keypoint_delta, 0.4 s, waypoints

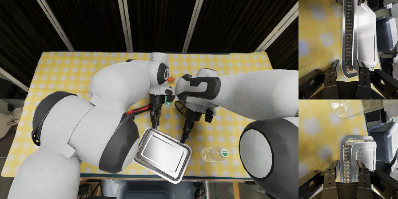R 167 801 173, -24 68 -69, -32 -72 -61, 35. L 36 803 242, -3 65 -76, -30 -73 -62, 35. Camera 840, 1 91 42, 100 -1 0

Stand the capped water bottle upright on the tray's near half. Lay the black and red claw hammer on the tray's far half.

R493398480519529551508538523 L466441485528546527508537565
